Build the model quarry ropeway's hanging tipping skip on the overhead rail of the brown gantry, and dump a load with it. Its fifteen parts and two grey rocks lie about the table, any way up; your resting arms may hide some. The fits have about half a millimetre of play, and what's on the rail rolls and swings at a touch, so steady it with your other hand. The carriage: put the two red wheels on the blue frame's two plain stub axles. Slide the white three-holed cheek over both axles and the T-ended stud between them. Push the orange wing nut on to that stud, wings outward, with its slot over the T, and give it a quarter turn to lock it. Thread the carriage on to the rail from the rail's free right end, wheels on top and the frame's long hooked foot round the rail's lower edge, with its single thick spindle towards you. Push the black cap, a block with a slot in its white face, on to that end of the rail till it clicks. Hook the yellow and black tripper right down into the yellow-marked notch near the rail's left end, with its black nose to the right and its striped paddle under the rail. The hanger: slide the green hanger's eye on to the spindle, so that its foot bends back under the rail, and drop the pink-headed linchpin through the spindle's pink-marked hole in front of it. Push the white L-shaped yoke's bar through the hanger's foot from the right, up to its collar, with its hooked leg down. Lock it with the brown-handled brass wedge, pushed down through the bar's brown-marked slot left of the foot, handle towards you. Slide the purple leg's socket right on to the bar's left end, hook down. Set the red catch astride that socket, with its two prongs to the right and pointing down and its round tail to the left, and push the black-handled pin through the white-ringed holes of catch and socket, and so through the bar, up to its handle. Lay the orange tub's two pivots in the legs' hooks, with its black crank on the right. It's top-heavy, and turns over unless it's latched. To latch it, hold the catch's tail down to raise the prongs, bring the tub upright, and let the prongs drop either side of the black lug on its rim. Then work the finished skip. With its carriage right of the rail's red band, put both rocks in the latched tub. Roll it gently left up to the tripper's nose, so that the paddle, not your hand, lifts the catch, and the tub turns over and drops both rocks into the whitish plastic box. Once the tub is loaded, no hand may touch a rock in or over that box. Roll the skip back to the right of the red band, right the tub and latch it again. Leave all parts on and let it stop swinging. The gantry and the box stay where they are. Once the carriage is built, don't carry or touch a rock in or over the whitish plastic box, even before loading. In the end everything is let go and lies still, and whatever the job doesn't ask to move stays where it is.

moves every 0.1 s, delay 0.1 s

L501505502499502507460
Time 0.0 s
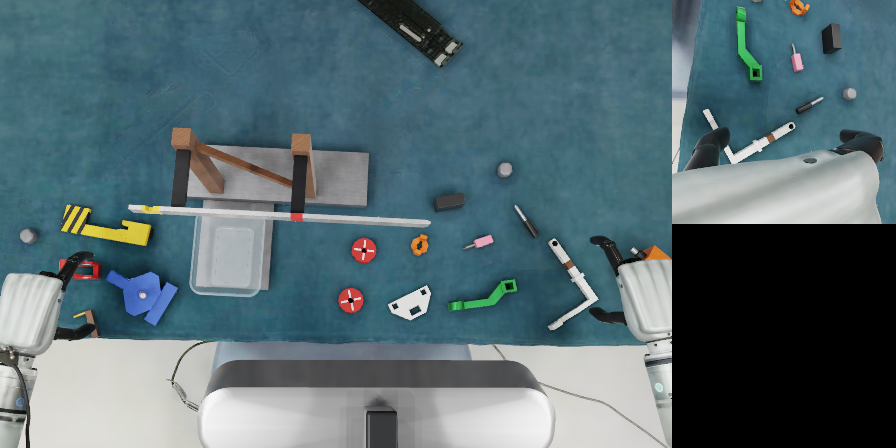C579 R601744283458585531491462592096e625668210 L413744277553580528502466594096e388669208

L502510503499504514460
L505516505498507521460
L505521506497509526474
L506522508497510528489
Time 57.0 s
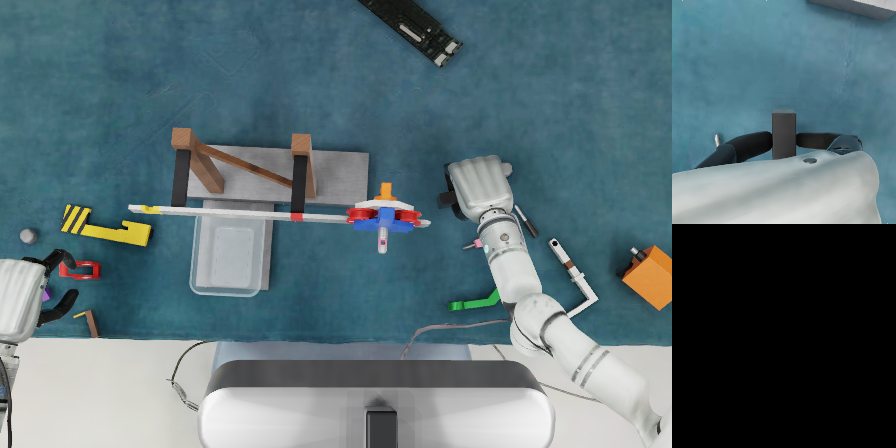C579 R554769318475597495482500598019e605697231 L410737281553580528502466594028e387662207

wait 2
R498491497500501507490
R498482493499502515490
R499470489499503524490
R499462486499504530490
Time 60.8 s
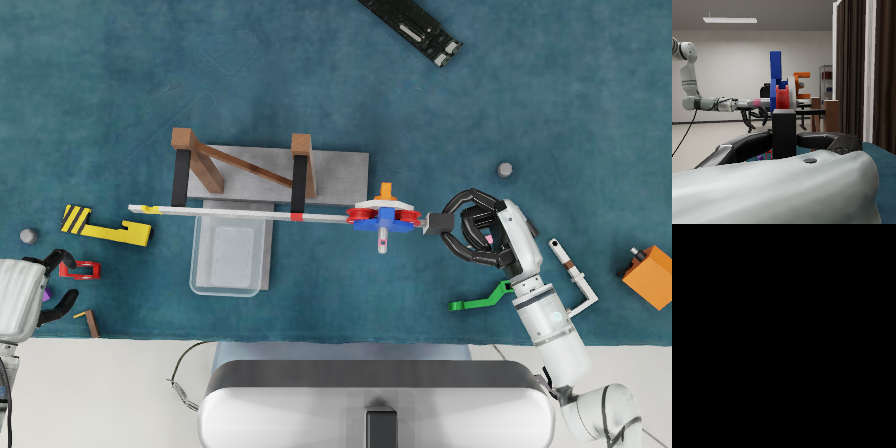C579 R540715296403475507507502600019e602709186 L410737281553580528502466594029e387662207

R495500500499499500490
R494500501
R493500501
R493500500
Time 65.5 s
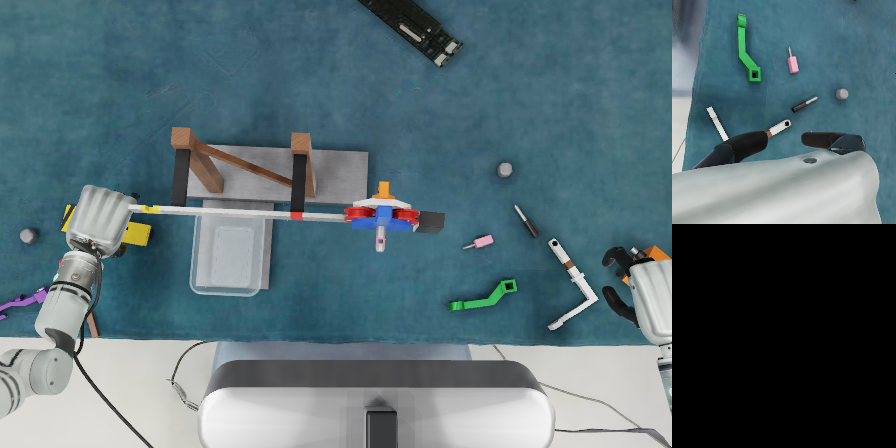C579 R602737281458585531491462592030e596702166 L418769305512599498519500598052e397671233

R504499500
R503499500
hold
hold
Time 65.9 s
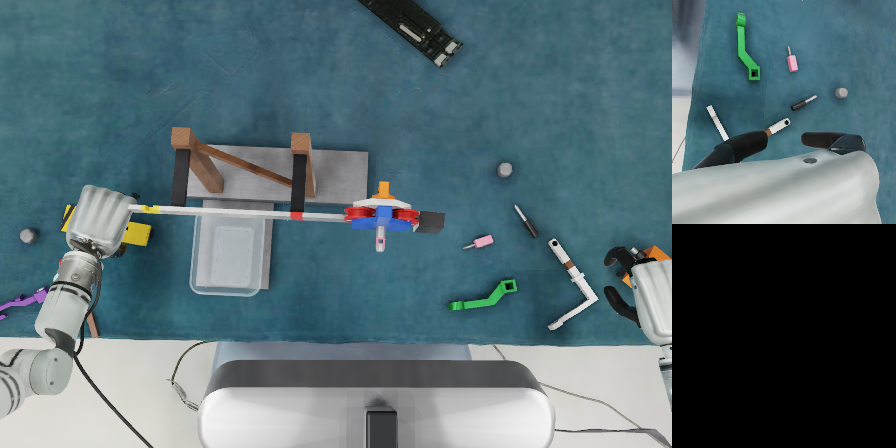C579 R602736282458585532491462592030e596702166 L418769305512599498519500598052e397672233

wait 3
L500506500
L501513500
L503516499
L503516498
L502514499
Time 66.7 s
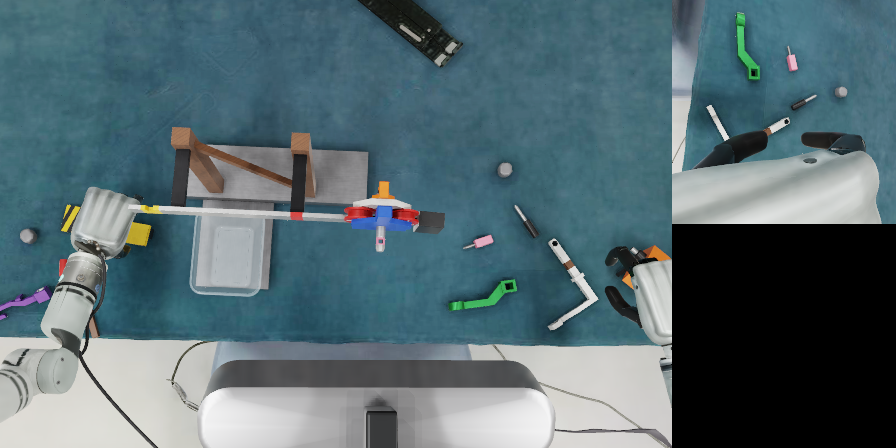C579 R603736282458585532491462592030e596702166 L418774305512599498519500598052e398676233

L502512499
L501506499500501500464
L501502499500501500464
L500500500500500500484
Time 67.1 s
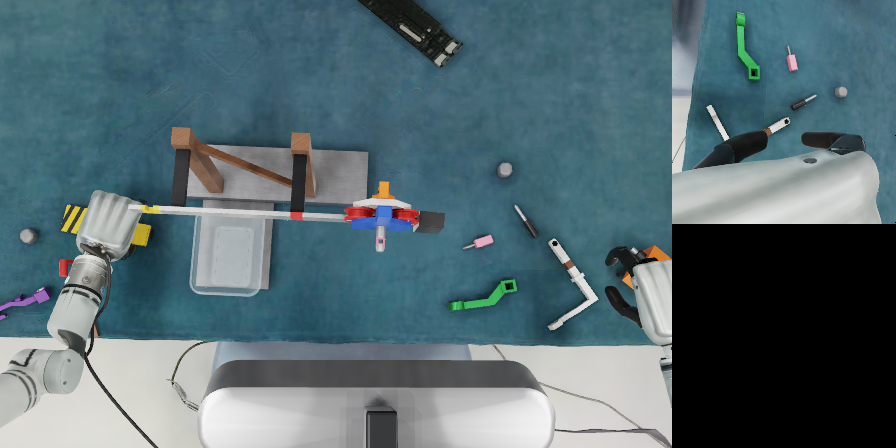C579 R603736282458585532491462592030e596702166 L418778305512599498519500598037e399680233

L500500500500500500490
L500500500500500500490
L501500500500500500490
L500492500
L500484500
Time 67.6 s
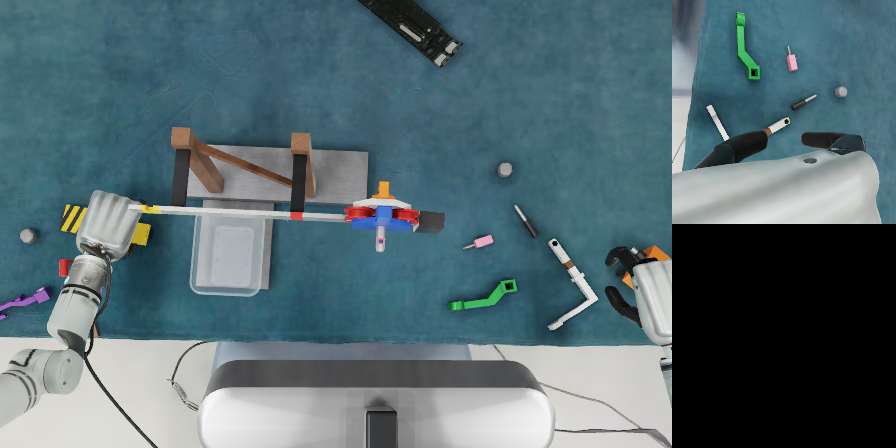C579 R603736281458585532491462592030e596702166 L418777305512599498520500598035e399679233

L498480501
L499480501
L500487501
L500495502
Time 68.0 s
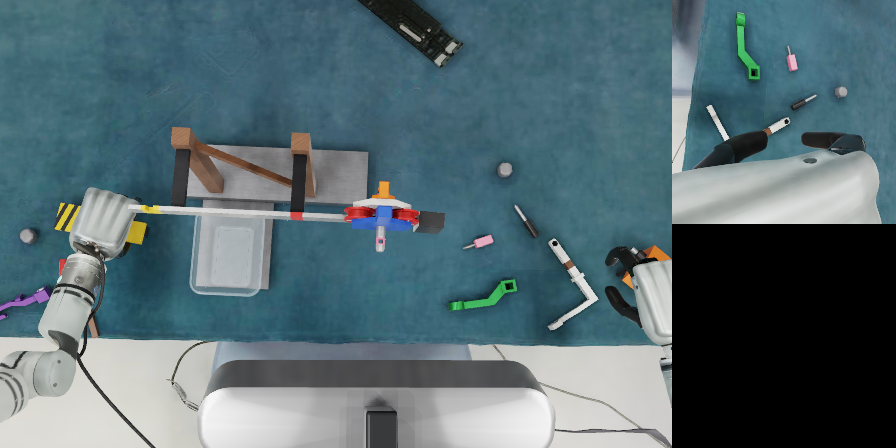C579 R603736281458585532491462592030e596702166 L418771305512599498519500598035e397673233

hold
hold
L506491497501499495490
L511482493502497490490
L513470489504495484490
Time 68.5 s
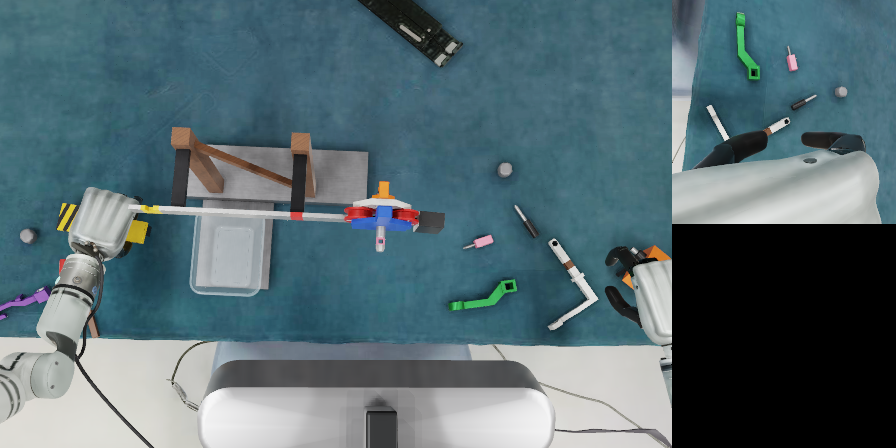C579 R603736281458585532491462592031e596702166 L420768304517599499518498598035e396671231

L514461486505494478490
L512455485507496477490
L510452485507497477490
L508451486507499477490
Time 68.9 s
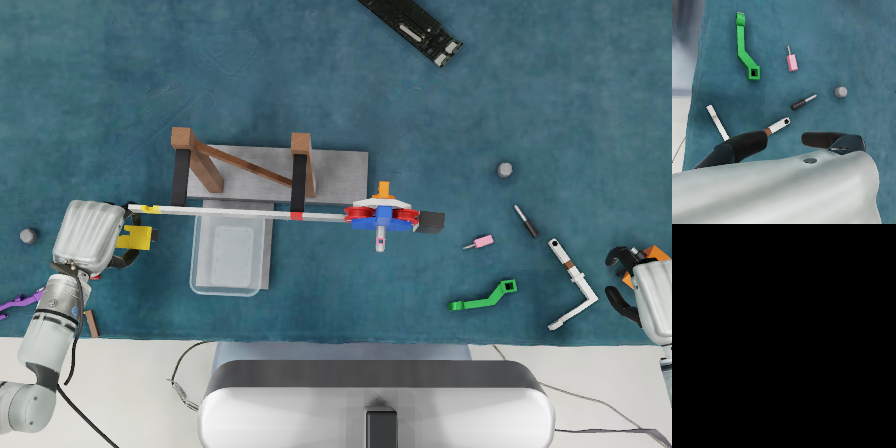C579 R603736281458585532491462592031e596702166 L427752298548587508508487599035e391665222

L506451487507501477490
L505453488506503478490
L504453489505504478490
L503454492503505478490
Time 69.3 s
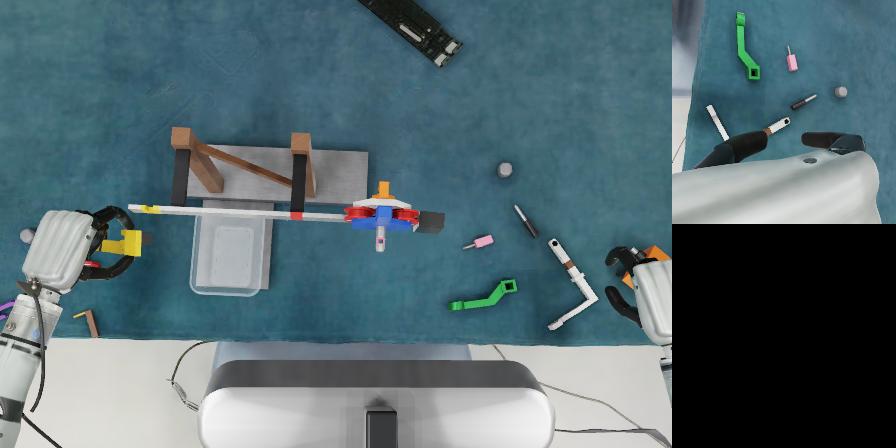C579 R603736281458585532491462592031e596702166 L430731293577562513502478597035e389659215

L504456494501506477490
L508459497497507477490
L512461500494508477490
L517469504490506478490
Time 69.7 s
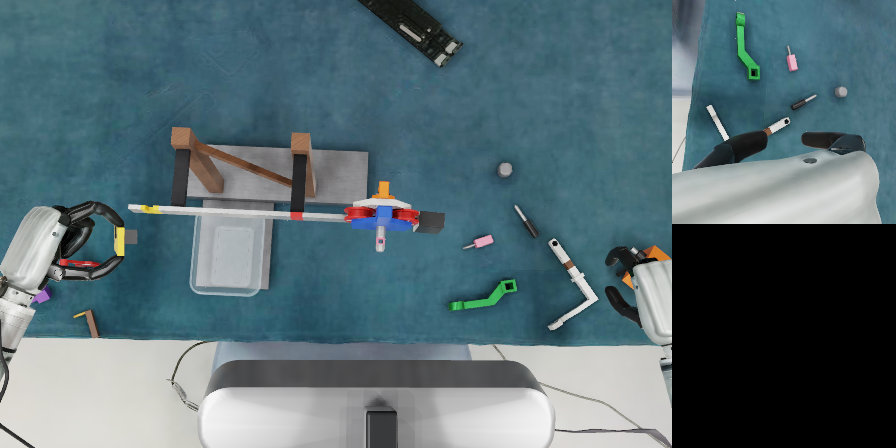C579 R603736281458585532491462592031e596702166 L433713291595529505501480598035e389654214

L520478507487504480490
L519489512488502485490
L516495518490501490490
L510500519494500495490e506499517
